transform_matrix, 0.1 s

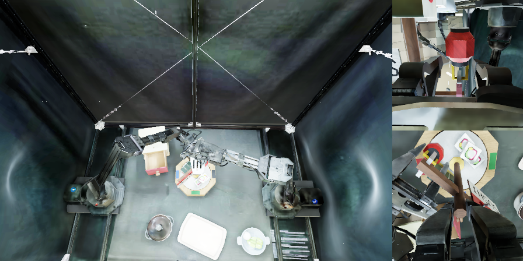R 116 -13 237, 0 1 -100, -100 2 0, 15. L 164 -50 146, -74 -67 -6, 67 -74 0, 42. Camera -206 -10 1247, 44 0 -90, 2 -100 1
right matrix: -0.023 -1.000 0.001 0.116 -1.000 0.023 0.008 -0.013 -0.008 -0.001 -1.000 0.237; gripper: 0.015
left matrix: 0.040 0.672 -0.739 0.164 0.039 -0.741 -0.671 -0.050 -0.998 -0.002 -0.056 0.146; gripper: 0.042

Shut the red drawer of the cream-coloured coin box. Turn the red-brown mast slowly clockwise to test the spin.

right matrix: -0.021 -1.000 0.001 0.116 -1.000 0.021 0.008 -0.013 -0.008 -0.001 -1.000 0.237; gripper: 0.000
left matrix: 0.043 0.673 -0.739 0.167 0.021 -0.740 -0.673 -0.050 -0.999 0.014 -0.046 0.155
